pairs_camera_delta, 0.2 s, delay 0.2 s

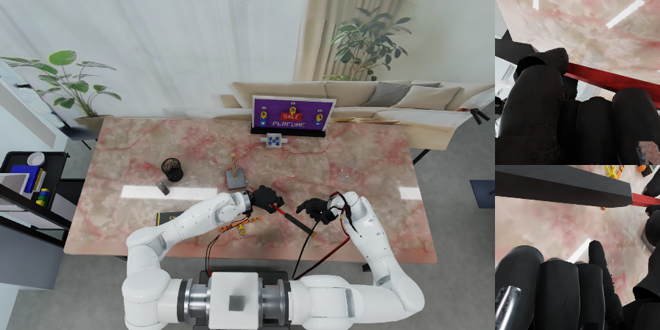R 215 195 1241, -99 2 11, -11 -28 -96, 47, tips -12 -125 195, 1 -180 192, -26 -133 97, -14 -131 88, 7 -125 77. L 127 181 1250, 57 68 46, 60 -73 34, 8, tips -32 141 188, -30 143 179, -41 124 94, -31 125 85, -12 122 85. Camera 1326, 0 -45 -89

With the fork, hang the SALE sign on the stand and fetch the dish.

R: position x=+4 y=+1 z=+2 rotation rx=+0.0 ry=+0.8 rz=-0.2 grip=+2 thumb thumb_x=+0 thumb_y=+0 thumb_z=+0 index index_x=+0 index_y=+0 index_z=+0 | L: position x=+0 y=+0 z=+0 rotation rx=+0.1 ry=+0.0 rz=+0.0 grip=-8 thumb thumb_x=-1 thumb_y=+0 thumb_z=+0 index index_x=+0 index_y=+0 index_z=+0
